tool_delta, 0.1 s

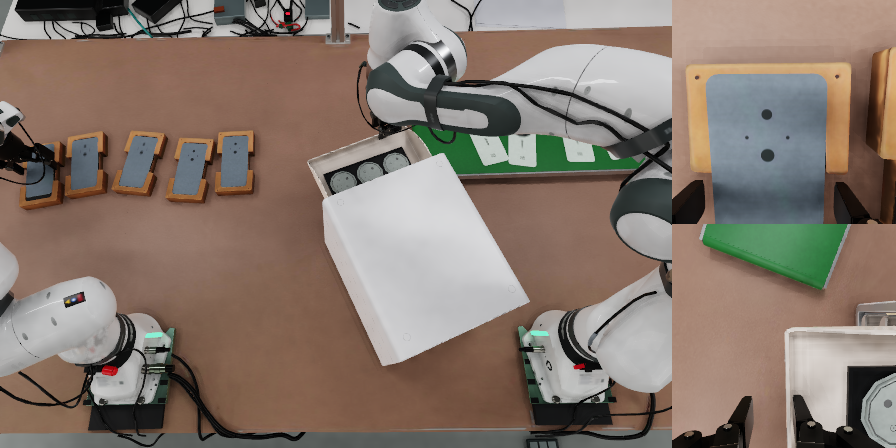R 90 813 543, 0 100 0, 39 0 -92, 32. L -878 1019 553, 0 100 0, 98 0 18, 89. Camera 1047, -2 94 35, 100 2 0

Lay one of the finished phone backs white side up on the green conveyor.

R501506500500500501501 L499500498500500499500
